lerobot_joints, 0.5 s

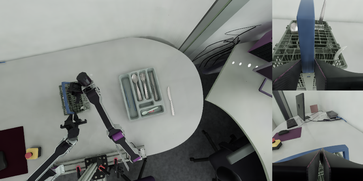R joints 18 140 137 -39 -55 -28, 512 28 249, 14 91 -40, 97 -21 -13, 5. L joints -47 100 53 6 -41 -28, 374 68 135, 87 3 -49, 3 -100 0, 17. Camera 348 -358 1094, 10 -2 -99, -20 -98 0
{"right_j1.pos": 18.3, "right_j2.pos": 139.5, "right_j3.pos": 136.8, "right_j4.pos": -39.4, "right_j5.pos": -54.9, "right_j6.pos": -28.3, "right_grip.pos": 5, "left_j1.pos": -46.6, "left_j2.pos": 99.8, "left_j3.pos": 53.3, "left_j4.pos": 6.1, "left_j5.pos": -40.6, "left_j6.pos": -28.0, "left_grip.pos": 19}

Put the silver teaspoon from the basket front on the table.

{"right_j1.pos": 16.1, "right_j2.pos": 140.0, "right_j3.pos": 146.6, "right_j4.pos": -64.0, "right_j5.pos": -49.9, "right_j6.pos": -42.1, "right_grip.pos": 0, "left_j1.pos": -48.2, "left_j2.pos": 96.9, "left_j3.pos": 53.0, "left_j4.pos": 2.6, "left_j5.pos": -41.5, "left_j6.pos": -29.3, "left_grip.pos": 45}
